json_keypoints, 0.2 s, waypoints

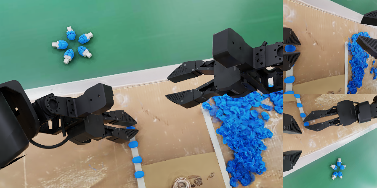R 393 -89 132, 21 67 -71, 95 -30 -1, 38. L 351 19 25, 1 -63 -77, -100 -1 0, 16. Camera 151 31 768, 35 -7 -93, -19 -98 0
{"right": {"points": [367.7, -169.7, 217.2, 365.2, -80.2, 132.1, 420.5, -97.8, 131.8]}, "left": {"points": [350.4, 95.3, 118.2, 333.3, 19.2, 25.3, 369.0, 19.6, 25.3]}}

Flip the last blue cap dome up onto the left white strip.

{"right": {"points": [367.5, -169.4, 217.4, 364.4, -79.8, 132.2, 421.2, -98.0, 131.9]}, "left": {"points": [350.3, 94.6, 115.4, 336.6, 18.2, 22.7, 365.8, 18.4, 22.8]}}
